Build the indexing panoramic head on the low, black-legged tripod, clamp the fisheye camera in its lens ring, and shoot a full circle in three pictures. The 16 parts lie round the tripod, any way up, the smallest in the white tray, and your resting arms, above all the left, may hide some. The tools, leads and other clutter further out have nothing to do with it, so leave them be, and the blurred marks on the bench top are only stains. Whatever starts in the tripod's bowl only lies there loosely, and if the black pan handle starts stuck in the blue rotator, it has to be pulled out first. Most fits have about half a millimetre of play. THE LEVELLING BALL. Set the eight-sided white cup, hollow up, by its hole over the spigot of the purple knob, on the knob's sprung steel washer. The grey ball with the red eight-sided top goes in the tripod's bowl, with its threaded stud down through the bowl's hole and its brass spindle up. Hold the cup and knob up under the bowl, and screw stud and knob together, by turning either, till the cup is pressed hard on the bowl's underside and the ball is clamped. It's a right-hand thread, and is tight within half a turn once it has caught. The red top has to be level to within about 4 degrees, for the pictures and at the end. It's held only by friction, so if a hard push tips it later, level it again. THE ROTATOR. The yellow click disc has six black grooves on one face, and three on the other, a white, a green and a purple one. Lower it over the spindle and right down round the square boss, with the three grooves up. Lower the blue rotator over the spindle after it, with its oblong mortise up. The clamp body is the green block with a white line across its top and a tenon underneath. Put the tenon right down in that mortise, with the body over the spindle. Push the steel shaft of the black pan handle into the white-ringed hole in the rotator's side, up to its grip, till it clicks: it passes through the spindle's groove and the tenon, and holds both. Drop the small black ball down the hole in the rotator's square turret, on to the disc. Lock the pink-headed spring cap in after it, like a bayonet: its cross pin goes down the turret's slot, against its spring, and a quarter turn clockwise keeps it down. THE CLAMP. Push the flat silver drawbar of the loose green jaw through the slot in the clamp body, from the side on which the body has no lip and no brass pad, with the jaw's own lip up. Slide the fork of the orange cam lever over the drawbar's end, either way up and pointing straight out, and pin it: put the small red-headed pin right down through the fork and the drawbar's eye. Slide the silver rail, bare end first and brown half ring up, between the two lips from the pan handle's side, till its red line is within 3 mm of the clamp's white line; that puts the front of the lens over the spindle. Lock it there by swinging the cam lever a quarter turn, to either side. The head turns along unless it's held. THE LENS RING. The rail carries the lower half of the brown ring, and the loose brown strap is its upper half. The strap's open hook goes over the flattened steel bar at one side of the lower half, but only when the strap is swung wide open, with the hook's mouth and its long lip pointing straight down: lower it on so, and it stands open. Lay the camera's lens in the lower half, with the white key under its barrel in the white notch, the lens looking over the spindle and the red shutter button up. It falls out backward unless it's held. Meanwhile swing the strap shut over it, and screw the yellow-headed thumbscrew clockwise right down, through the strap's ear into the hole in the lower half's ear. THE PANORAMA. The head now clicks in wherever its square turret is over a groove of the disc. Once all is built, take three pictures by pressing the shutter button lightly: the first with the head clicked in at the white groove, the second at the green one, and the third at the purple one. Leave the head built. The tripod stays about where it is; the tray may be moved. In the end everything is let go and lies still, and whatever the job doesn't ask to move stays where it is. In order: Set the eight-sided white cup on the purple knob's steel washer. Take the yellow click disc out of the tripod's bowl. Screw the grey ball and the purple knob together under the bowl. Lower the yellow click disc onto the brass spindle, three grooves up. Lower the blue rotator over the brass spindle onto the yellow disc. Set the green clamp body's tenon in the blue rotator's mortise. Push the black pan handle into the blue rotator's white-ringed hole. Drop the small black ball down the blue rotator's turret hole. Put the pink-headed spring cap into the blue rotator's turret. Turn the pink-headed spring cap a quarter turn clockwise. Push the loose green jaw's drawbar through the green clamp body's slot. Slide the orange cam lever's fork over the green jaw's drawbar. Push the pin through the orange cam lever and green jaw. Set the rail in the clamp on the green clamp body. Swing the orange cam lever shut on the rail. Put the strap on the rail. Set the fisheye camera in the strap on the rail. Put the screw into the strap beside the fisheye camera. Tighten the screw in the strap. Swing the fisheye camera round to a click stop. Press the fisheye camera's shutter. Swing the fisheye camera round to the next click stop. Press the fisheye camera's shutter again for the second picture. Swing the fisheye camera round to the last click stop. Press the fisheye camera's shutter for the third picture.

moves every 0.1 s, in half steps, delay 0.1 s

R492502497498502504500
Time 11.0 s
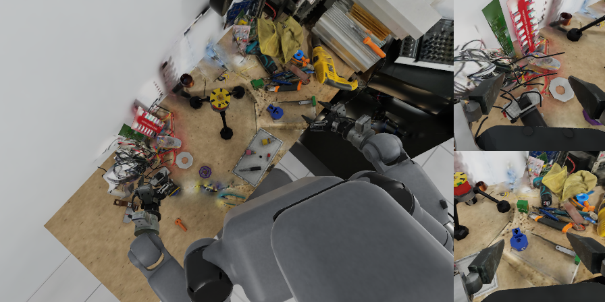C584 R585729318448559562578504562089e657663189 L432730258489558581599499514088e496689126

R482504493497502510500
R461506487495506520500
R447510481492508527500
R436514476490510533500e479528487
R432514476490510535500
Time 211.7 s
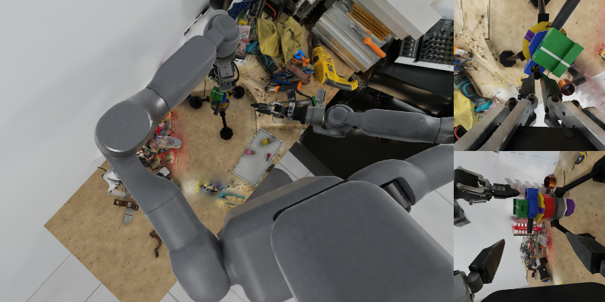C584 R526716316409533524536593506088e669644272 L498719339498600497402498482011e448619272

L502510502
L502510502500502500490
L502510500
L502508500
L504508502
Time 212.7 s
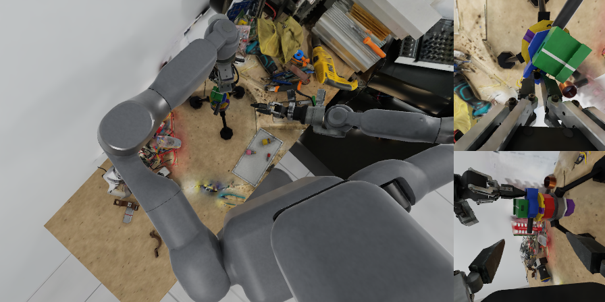C584 R526716316409533524536593506088e669644272 L499723339498600497402498482011e448621273

hold
L502500502500500500514
L500500502500500500509
L500500500500500500507
hold
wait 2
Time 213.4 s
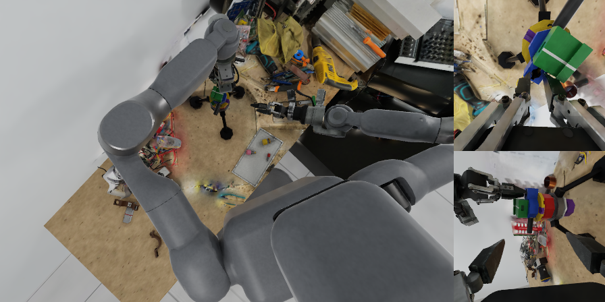C584 R526716316409533524536593506088e669644272 L499723339498600497402498482019e448621273

hold
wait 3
R500504496502498498460 L500492500
R500508494504494494460 L500484500
R499516486507486487467 L498466494504498498500
R499518482511480485486 L493450488506498496500
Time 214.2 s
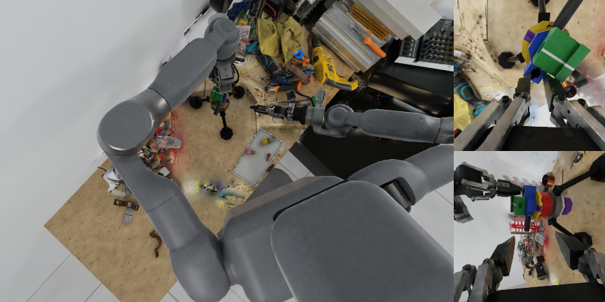C584 R527718314409536521539592509055e669645272 L498721339498600497402498482019e447620271

R497518484513478483500 L490438477509496491540
R497518484513478483500 L488436467511494491540
R495508490509484489500 L490452471510496493540
R495508492509486489500 L492452468512498493540
R497514488511482485500 L487448461513496491529
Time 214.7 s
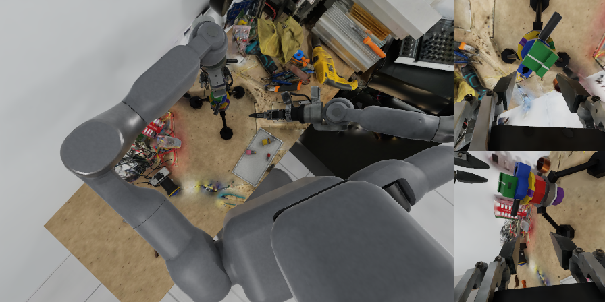C584 R527724309413549508549583526047e669649272 L495708332505600506403506477070e434612259

R495512488509484487500 L484446463513494491517
R495512486511482485500 L489448461513496491505
R495518482513476481500 L487444457515496489500
R491506489509484489500 L490460471510496493500
R491506491509484491500 L497474480506498496500
